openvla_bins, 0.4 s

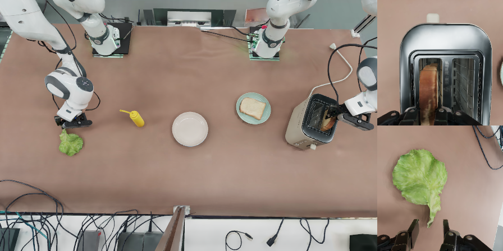R -645 3 1002, -61 50 61, -67 9 -74, 36. L 671 -37 897, -4 29 96, -91 -41 8, 16. Camera 1045, 0 -31 -95

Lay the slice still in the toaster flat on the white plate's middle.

128 128 128 128 128 128 110 131 116 86 130 124 129 49
